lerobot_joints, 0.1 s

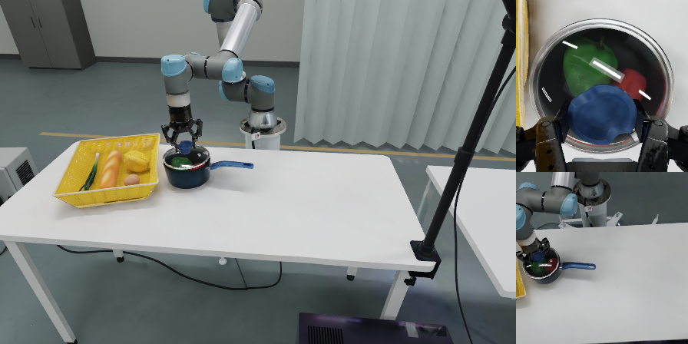R joints 109 -104 -102 -63 90 140, 570 57 134, 1 0 -100, -86 50 0, 62. Camera 1254 875 720, -67 -48 -56, -58 81 0
{"j1.pos": 109.3, "j2.pos": -104.1, "j3.pos": -102.1, "j4.pos": -63.4, "j5.pos": 89.8, "j6.pos": 139.8, "grip.pos": 71}

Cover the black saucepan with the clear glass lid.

{"j1.pos": 109.2, "j2.pos": -104.2, "j3.pos": -102.2, "j4.pos": -63.4, "j5.pos": 89.8, "j6.pos": 139.7, "grip.pos": 24}
